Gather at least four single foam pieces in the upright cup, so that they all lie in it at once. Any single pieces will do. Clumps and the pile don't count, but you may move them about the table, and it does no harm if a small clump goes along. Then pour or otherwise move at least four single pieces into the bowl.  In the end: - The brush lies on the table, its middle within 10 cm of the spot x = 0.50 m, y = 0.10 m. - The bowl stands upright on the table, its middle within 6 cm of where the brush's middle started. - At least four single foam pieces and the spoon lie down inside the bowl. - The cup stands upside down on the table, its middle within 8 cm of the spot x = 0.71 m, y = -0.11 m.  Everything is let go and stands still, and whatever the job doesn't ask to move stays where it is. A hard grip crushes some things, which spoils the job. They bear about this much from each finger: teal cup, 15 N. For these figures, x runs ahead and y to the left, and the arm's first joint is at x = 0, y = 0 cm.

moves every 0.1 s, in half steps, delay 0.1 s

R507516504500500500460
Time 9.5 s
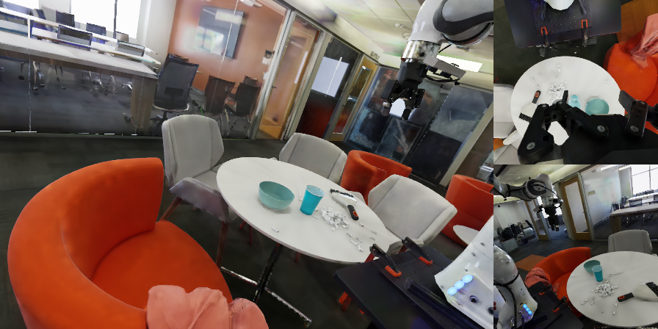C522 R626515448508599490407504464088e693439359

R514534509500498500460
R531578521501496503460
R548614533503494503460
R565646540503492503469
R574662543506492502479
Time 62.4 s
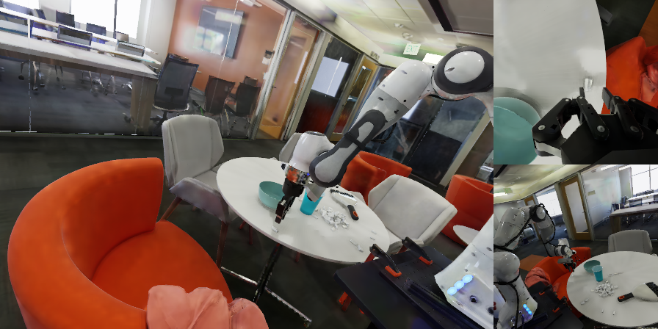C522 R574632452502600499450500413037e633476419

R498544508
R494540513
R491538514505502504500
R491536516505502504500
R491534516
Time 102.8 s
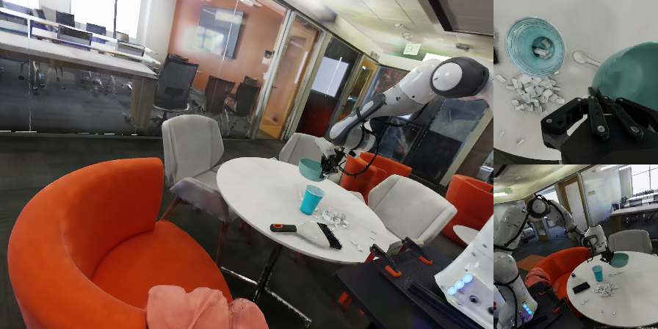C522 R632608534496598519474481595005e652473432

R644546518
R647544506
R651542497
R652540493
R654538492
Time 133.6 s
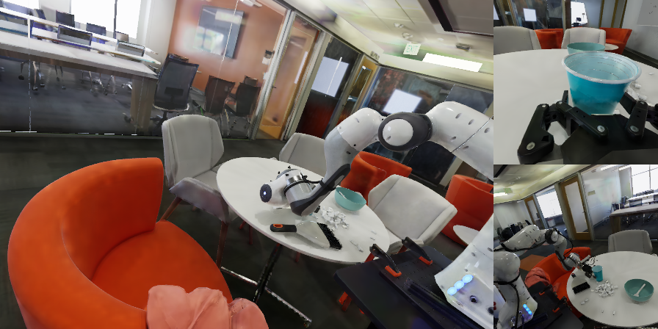C522 R622631510578522559560500420088e623518426

R498500499499500502488
R498500499499500502488
R500500500499500502491
hold
hold
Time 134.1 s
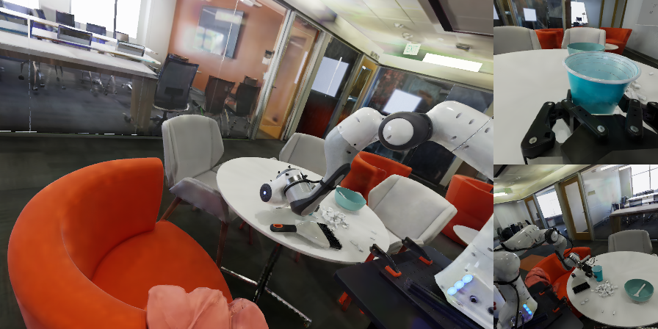C522 R622630510578522559560500420076e623517426

hold
R500504500
R499504502
R499504502
hold
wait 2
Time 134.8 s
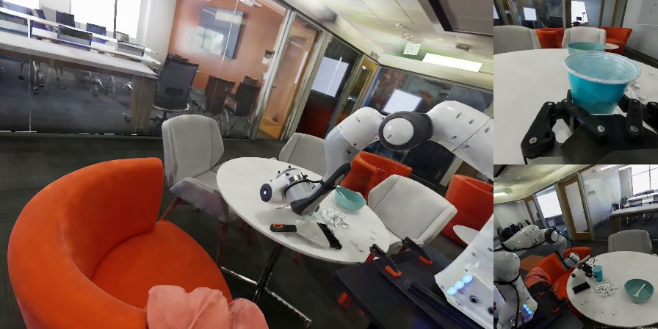C522 R622631510578523559560500420076e623517426

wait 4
R500500500500500500512
R500498500500500500512
R500498500500500500510
hold
hold
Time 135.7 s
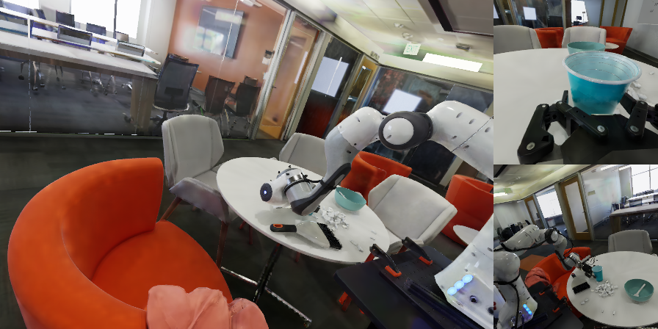C522 R622631510578523559560500420088e623517426

hold
R501498498501500498488
R501498498501500498488
R501498498501500498491
hold
hold
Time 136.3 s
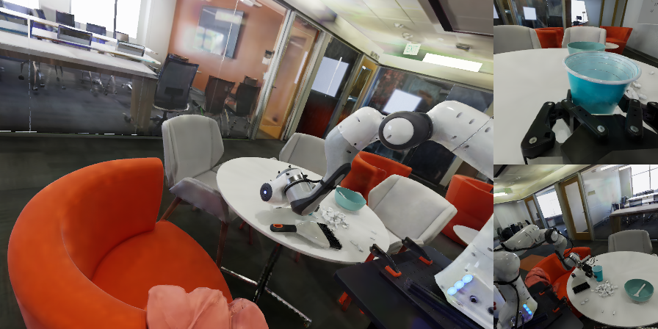C522 R622631510578523558560500420076e623517426

hold
hold
hold
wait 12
R501500503500500500512
R501498503500500500512
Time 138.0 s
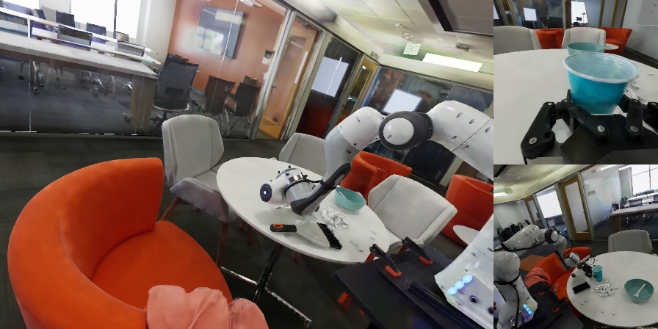C522 R622630510578522559560499420078e623517426

R501498503500500500509
hold
hold
hold
R501498503500500500488
R501498503500500500488
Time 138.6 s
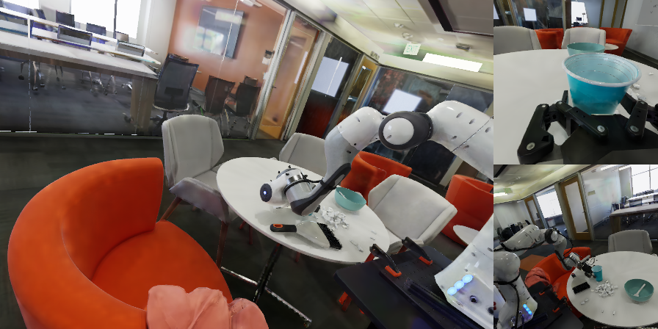C522 R622630510578522559560499420087e623517426

R499498502500500500491
hold
hold
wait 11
R500500500500500500512
R500498500500500500512
